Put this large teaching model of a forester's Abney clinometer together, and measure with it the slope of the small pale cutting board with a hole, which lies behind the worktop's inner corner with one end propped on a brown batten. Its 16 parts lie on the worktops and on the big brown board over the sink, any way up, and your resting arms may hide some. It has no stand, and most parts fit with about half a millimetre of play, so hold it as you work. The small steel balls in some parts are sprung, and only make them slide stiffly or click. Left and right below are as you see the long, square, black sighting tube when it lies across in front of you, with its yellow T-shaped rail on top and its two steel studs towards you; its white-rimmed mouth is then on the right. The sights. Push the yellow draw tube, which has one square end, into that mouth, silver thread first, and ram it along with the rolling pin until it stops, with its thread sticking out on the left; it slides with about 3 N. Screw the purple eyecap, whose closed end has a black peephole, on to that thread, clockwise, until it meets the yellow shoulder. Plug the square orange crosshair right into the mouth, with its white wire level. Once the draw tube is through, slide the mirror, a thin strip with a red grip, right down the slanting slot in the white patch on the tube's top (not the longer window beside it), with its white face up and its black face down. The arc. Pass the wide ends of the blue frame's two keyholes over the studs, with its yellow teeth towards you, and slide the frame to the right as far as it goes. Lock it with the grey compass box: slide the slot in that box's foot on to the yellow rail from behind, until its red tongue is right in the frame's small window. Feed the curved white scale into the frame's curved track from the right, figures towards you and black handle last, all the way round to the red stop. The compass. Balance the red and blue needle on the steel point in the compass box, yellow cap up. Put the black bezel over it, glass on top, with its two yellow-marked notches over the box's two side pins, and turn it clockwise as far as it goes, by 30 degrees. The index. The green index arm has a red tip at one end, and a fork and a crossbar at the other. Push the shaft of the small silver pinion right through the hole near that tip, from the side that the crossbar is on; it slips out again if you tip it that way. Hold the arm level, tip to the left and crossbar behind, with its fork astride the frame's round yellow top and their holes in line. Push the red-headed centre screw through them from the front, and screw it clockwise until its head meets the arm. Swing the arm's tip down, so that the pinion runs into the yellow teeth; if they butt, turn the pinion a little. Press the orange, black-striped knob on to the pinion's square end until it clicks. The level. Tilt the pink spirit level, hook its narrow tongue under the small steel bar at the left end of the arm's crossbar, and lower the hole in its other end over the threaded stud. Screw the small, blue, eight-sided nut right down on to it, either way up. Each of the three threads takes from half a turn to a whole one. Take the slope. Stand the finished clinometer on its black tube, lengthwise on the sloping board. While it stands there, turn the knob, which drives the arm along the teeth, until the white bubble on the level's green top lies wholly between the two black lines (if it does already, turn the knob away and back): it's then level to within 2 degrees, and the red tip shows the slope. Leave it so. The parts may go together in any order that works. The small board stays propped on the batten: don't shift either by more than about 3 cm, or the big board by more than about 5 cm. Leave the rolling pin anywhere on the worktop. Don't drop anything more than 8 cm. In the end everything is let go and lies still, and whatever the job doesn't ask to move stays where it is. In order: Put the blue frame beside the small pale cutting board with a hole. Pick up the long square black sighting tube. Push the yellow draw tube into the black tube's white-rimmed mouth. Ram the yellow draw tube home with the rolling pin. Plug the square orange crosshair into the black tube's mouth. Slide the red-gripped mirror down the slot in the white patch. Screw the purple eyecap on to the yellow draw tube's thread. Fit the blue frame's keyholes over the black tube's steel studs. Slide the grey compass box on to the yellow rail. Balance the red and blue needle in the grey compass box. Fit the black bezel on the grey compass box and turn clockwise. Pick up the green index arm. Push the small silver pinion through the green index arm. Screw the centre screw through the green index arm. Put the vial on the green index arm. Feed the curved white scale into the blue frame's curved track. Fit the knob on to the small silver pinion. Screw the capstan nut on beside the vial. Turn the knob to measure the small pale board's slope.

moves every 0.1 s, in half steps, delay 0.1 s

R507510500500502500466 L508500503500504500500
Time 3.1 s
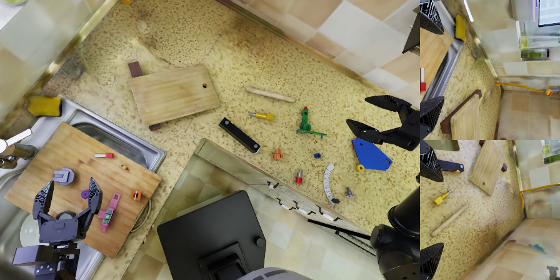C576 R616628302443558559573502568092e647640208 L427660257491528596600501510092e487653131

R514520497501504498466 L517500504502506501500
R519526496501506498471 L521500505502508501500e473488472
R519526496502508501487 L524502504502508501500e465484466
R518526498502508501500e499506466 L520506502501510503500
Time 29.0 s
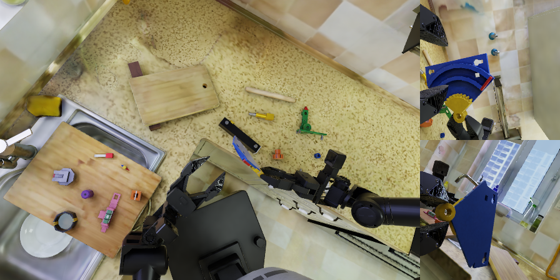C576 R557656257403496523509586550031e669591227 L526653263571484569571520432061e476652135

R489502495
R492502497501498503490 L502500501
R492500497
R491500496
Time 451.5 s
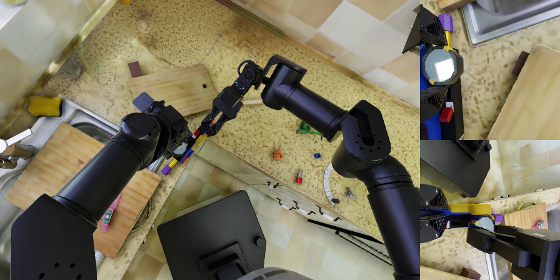C576 R519682290455571446424501565006e594606263 L497689279509599491571500570060e459585218

L501502498499512502507e516492509
L499502497499506502500
hold
hold
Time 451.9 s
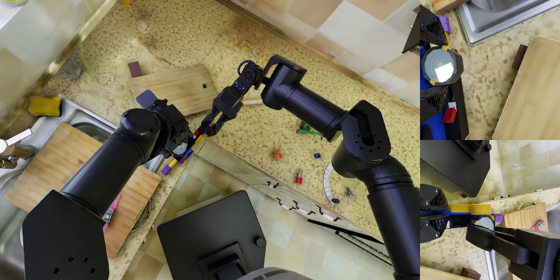C576 R519682290455571446424501565006e594606263 L497689279508599491576500565061e461584219

hold
L501500498500502500514
L501500498500500500514
L500500500500500500511
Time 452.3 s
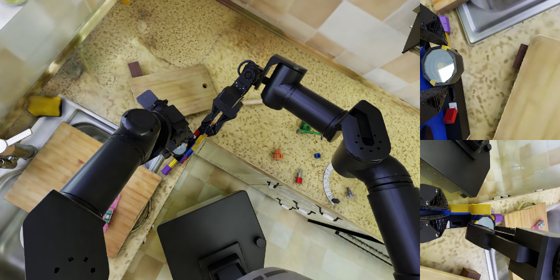C576 R519682290455571446424501565006e594606263 L497689279508599490576500565066e461584219

L498498503500498500505
L498498503
hold
hold
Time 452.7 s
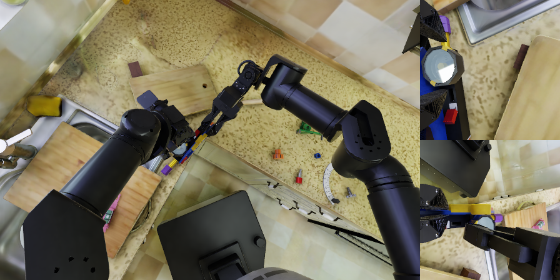C576 R519682290455571446424501565006e594606263 L497689279508599490576500565074e461584219

hold
L499486502
L498472503
L495456507502502501509
L495446507502502501509
L498452506500500500507
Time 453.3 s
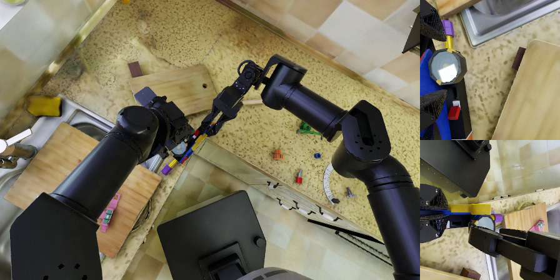C576 R519682290455571446424501565006e594606263 L497684279508599490576500565078e460581219

L498462506
L499482502
L500492500
hold
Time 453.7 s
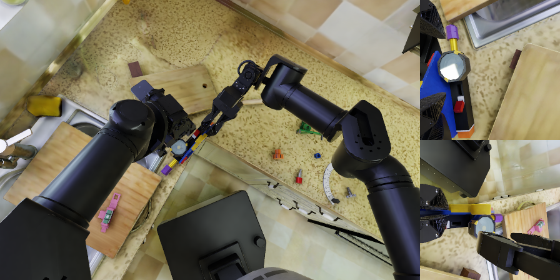C576 R519682290455571446424501565006e594606263 L496678280508599490576500565082e459578218

hold
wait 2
R501496496500498500494
R502488494
R504488491500496500494
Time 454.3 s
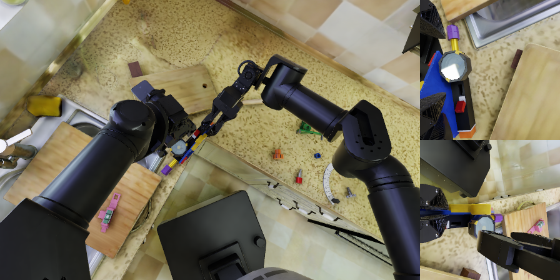C576 R519682290455571446424501565006e595605264 L496677280508599490576500565082e459578218

R504490491500494500494
R502490494
R499488494501496503494
R499488494
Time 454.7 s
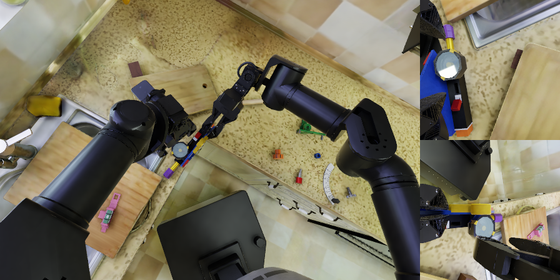C576 R520682288457571445422501563006e597604264 L496677280508599490576500565082e459578218

R499488497501496503494
R498492499
R498494499
R497496498
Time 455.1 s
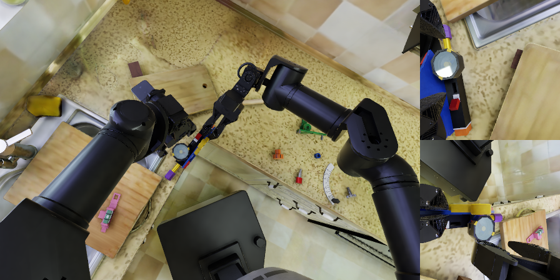C576 R520682287458571444421501561006e597604264 L496677280508599490576500565082e459578218

R497496498501498503494
R497496498
R497500498
R497502498
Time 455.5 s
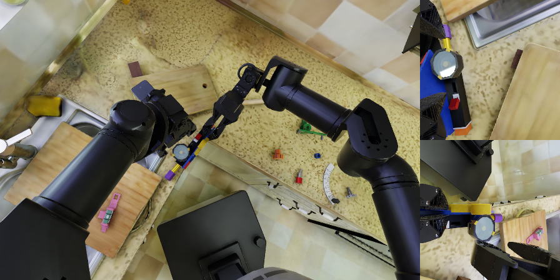C576 R520682287457571444421500561006e597605264 L496677280508599490576500565082e459578218

R497502498
R498502496
R498502496
R498502496e492506497
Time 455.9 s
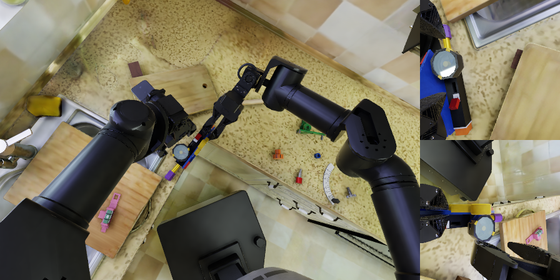C576 R520682287457571444420500561006e597605264 L496677280508599490576500565082e459578218

R498502496e492506497
Re491506496
Re491506496
Re489506498
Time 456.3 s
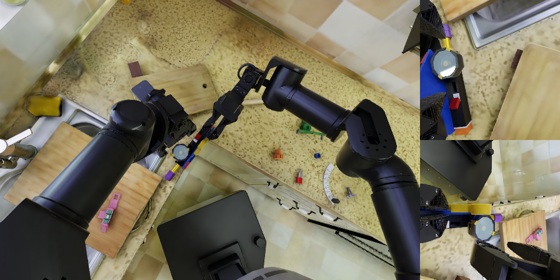C576 R520682287457571444420499561006e597605264 L496677280508599490576500565082e459578218

Re489506498
Re489504498
Re489504498
Re489506498
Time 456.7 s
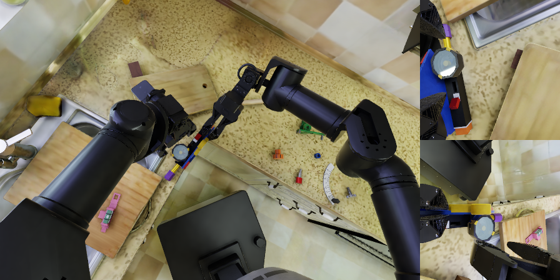C576 R520682287457571444421499561006e597605264 L496677280508599490576500565082e459578218

Re489506498
R499502497498498499514e489506498
R499502497498498499513e489506498
R499500497500498500511
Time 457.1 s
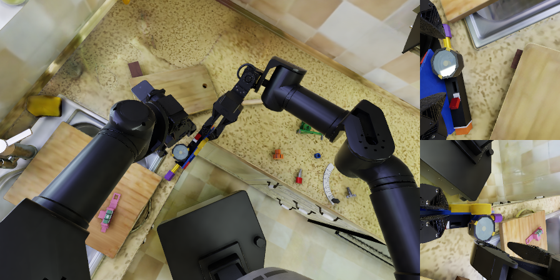C576 R520683286458571443420501560013e596606264 L496677280508599490576500565082e459578218

R501494503
R499494504
R499496504
hold
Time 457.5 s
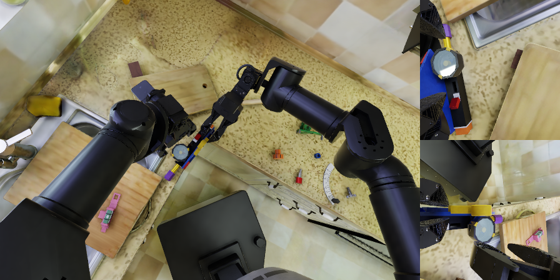C576 R520683286458571444420500560017e596606264 L496677280508599490576500565082e459578218

R504490505
R509482511
R512478518
R517482521500502500508
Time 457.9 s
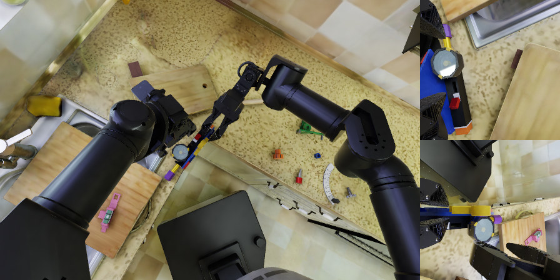C576 R521681287458571443420500559017e596605264 L496677280508599490576500565082e459578218

R520486521503500499508
R522486520503500499507
R524486519
R524486519503498499500
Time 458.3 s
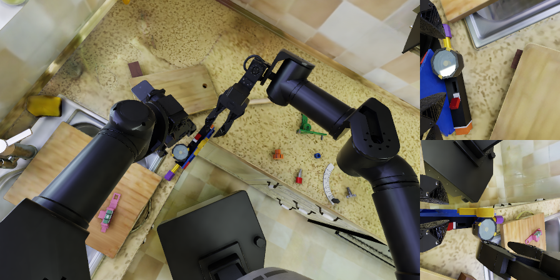C576 R525678291458571444419500559025e597604264 L496677280508599490576500565082e459578218

R525492517506498499526
R526498515507498497526
R533504513507496497520
R531504512507496497507
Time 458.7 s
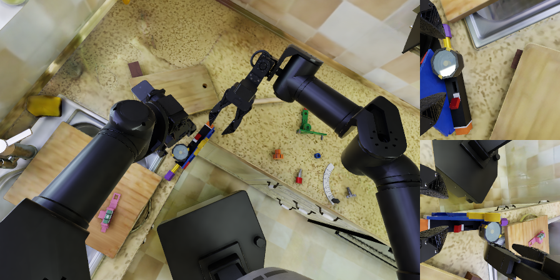C576 R529676294460574445418498558046e599602265 L496677280508599490576500565082e459578218

R533504513507496497500
R531502512507496497500
R528504509
R528504509506498499500
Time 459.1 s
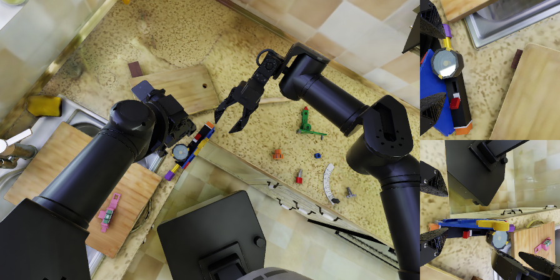C576 R535677296462576447417497555050e602602265 L496677280508599490576500565082e459578218

R530506509507496497500
R532506510507496497500
R530506509507496497500
R532508510507496497500
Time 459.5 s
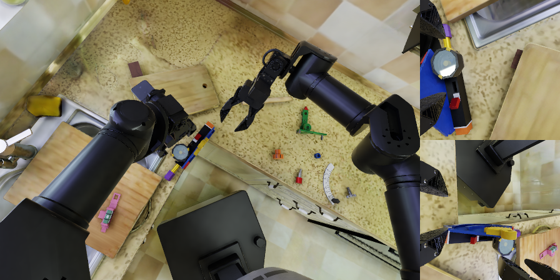C576 R541678298465579450415495553050e605601265 L496677280508599490576500565082e459578218

R530506509507496497500
R530506509507496497500
R524504507
R523504509504498498500
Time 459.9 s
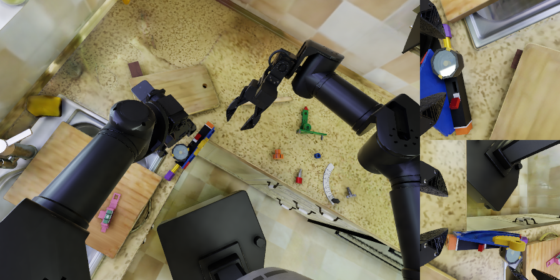C576 R546679299467581452414494550050e608600265 L496677280508599490576500565082e459578218

R529506508507498497500
R535508509508496496500
R533504508507496497500
R530504509507496497500
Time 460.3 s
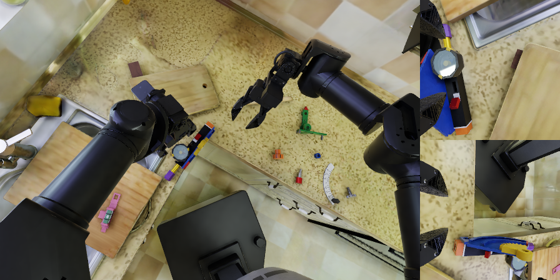C576 R551680300469584455412493548050e611599265 L496677280508599490576500565082e459578218

R532506510507496497500
R530506509507496497500
R524504507
R524502507504498498500
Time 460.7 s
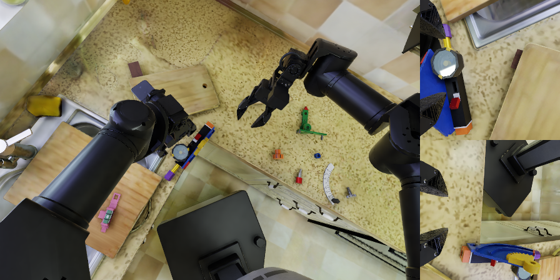C576 R556681302471586458411493545050e613598265 L496677280508599490576500565082e459578218

R527504507505496496500
R533506508507496497500
R533504508507496497500
R533504508507498497500
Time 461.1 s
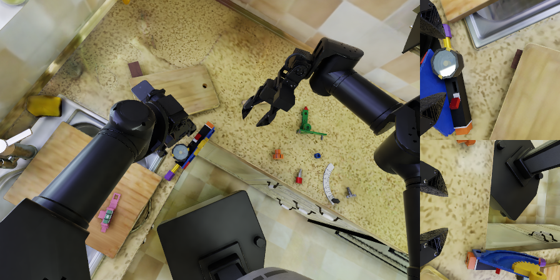C576 R562681303474588461410492543050e616597265 L496677280508599490576500565082e459578218

R530504509507496497500
R532504507507496497500
R522504508
R524502507504498498500
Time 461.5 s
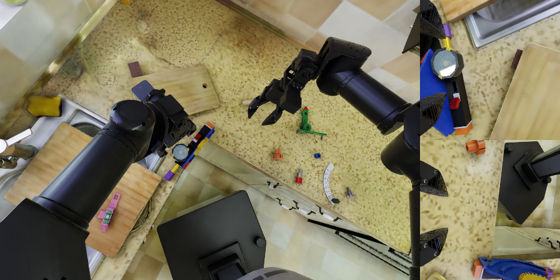C576 R567682305476590464409492540050e619596265 L496677280508599490576500565082e459578218

R527504507504496498500
R533504508507496497500
R533504508507498497500
R534502507507496497500
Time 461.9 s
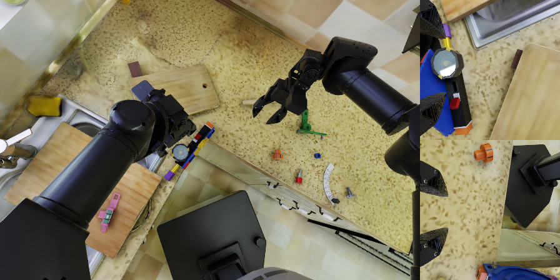C576 R572683306478592467408491538050e621595265 L496677280508599490576500565082e459578218

R532504507505496496500
R532504507505496496500
R523502506
R524502507504498498500
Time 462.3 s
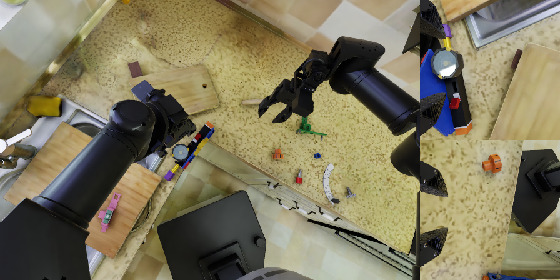C576 R578683307481593470406492534050e623594264 L496677280508599490576500565082e459578218

R529502508507498497500
R535502509507498497500
R534502507507496497500
R532502507505496496500
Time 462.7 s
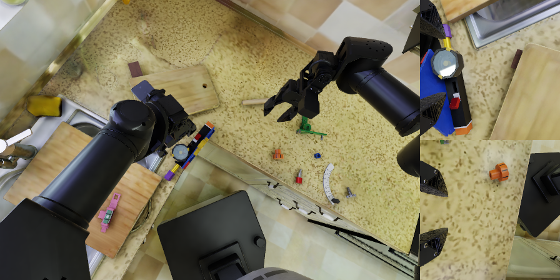C576 R583684308482595473406492532050e626593263 L496677280508599490576500565082e459578218

R532502507504496498500
R532502507507498497500
R525502505
R524500504504498498500
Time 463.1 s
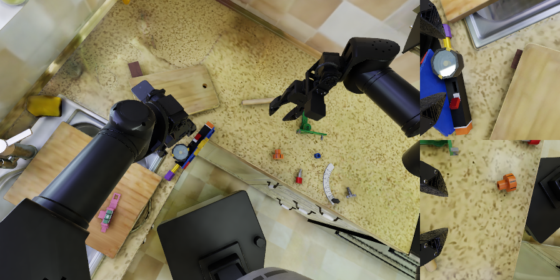C576 R589684310485596476405492530050e628592263 L496677280508599490576500565082e459578218

R527502507504496498500
R533502508505496496500
R533500508505498496500
R532500507507498497500
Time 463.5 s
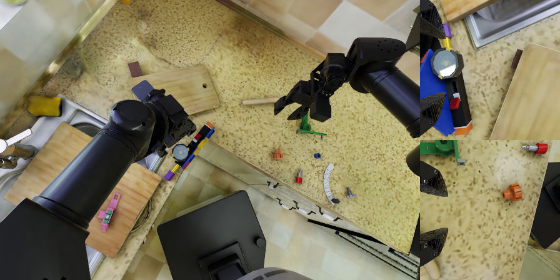C576 R594684311487597479404493527050e630591262 L496677280508599490576500565082e459578218

R532500507506496499500
R532500507504496498500
R523500509
R521502505504498498500
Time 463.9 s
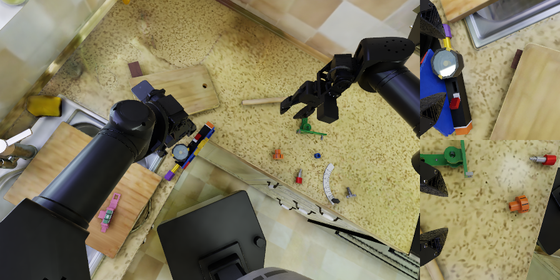C576 R600684312489598482403493524050e632590261 L496677280508599490576500565082e459578218

R527502507505498496500
R532500507505498496500
R532500507507496497500
R530500506507496497500
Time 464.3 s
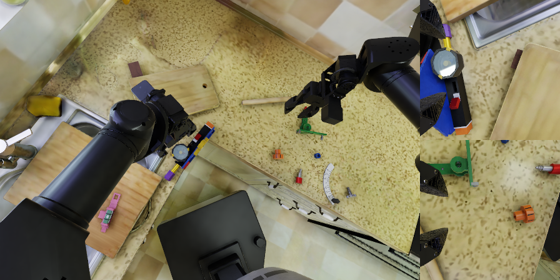C576 R605685313491598485403495522050e634590261 L496677280508599490576500565082e459578218

R530500506
R530500506504498498500
R524500507
R522502503504498498500
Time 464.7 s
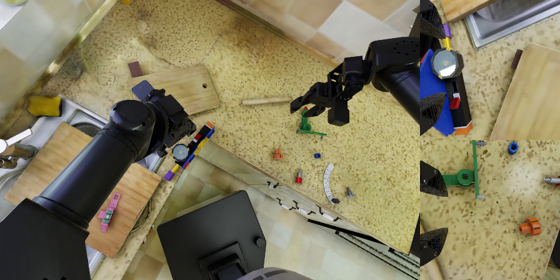C576 R611685314493599488402496520050e636589260 L496677280508599490576500565082e459578218

R525502505504496498500
R528502505504496498500
R524502507504498498500
R521502505504498498500
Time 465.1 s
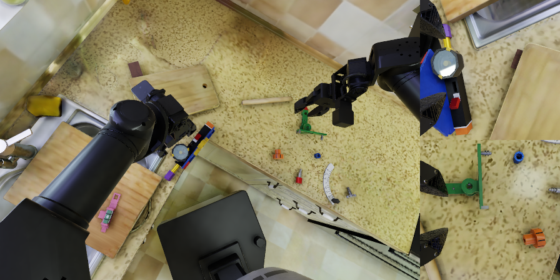C576 R615686315495599490402497517050e637589259 L496677280508599490576500565082e459578218

R519502504
R519500504502500497500
R519500504
R517502504504498498500
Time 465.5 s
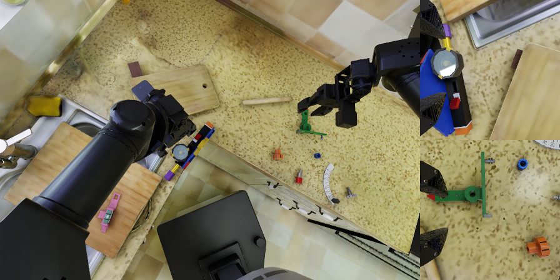C576 R619686315497600492401498516050e639588259 L496677280508599490576500565082e459578218

R515502503
R511500502
R511500502
R512500504501500498500
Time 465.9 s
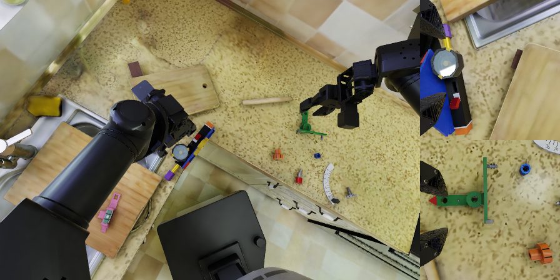C576 R622686316497600493401498515050e640588258 L496677280508599490576500565082e459578218

R511502502
R508502503
R509502501501498498500
R509502501
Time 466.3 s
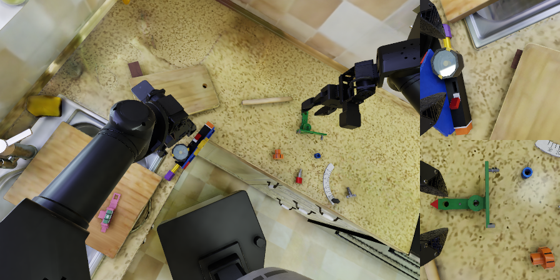C576 R623687316498600494401499515050e640588258 L496677280508599490576500565082e459578218

R507500500
R509500501
R508500503503500499500
R511502502
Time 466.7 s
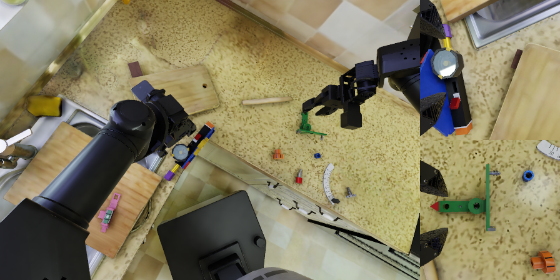C576 R625687316498600494401499514050e640588258 L496677280508599490576500565082e459578218

R509502501
R509500501501500498500
R509500501
R508500503
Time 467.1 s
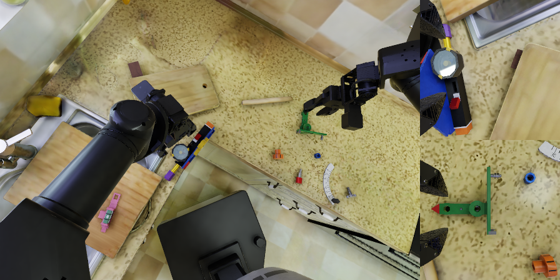C576 R626687316499600495401500513050e641588257 L496677280508599490576500565082e459578218

R503500502
hold
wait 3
R502510501501500498493
R503520499501500498493
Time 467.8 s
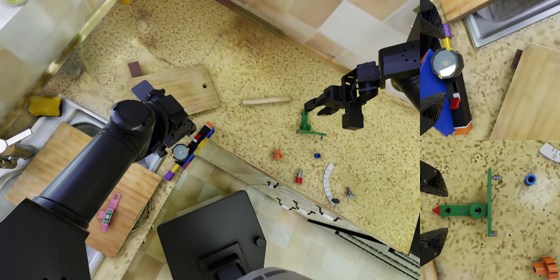C576 R627687317499600496401500514050e641588257 L496677280508599490576500565082e459578218

R501524496500500500494
R501522496
R502520497
R502518497
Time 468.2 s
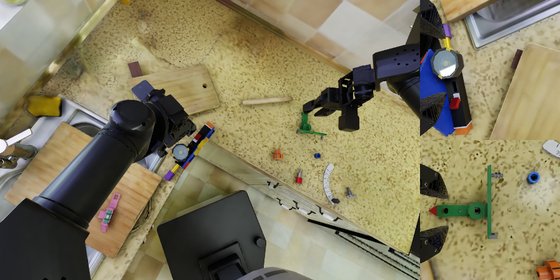C576 R627692317499600496401500514044e640589257 L496677280508599490576500565082e459578218

R504516498
R501516498
R502514497
R502514497
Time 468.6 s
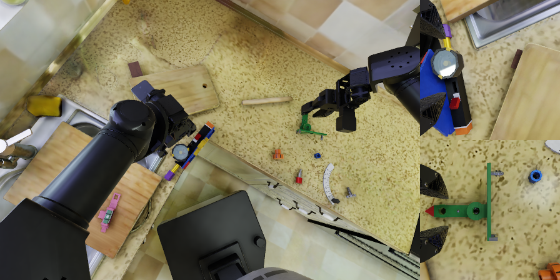C576 R627694317499600496401500514044e639590258 L496677280508599490576500565082e459578218

R504512498
R504512498
R504508498
R502508497
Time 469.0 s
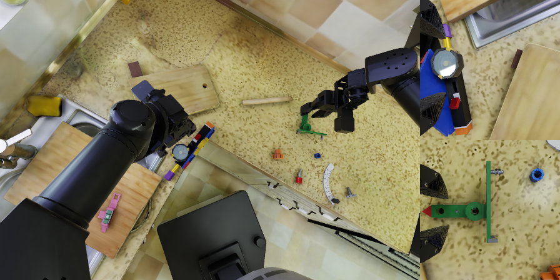C576 R627696317499600496401500514044e639591258 L496677280508599490576500565082e459578218

R502510497
R502512497
R502510497
R502510497
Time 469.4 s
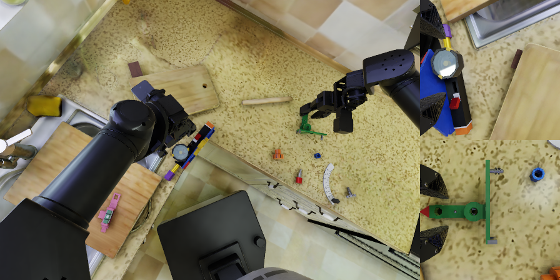C576 R627697316499600496401500514044e639592258 L496677280508599490576500565082e459578218

R504510498
R502510497
R502510497
R501510498
